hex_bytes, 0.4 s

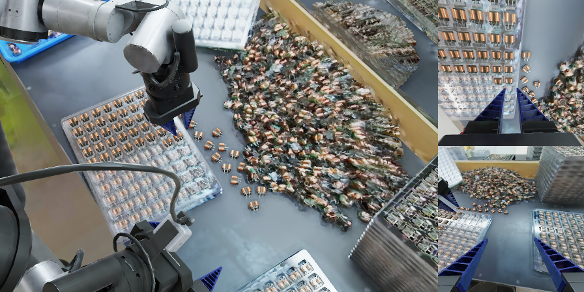R -37 783 281, 59 57 57, 68 3 -73, 103. L -87 852 580, 5 100 2, 84 -5 54, 27. Camera 914, 0 85 53, 100 0 0

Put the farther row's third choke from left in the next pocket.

800800800800800800000746B1C9087C06A461FBED
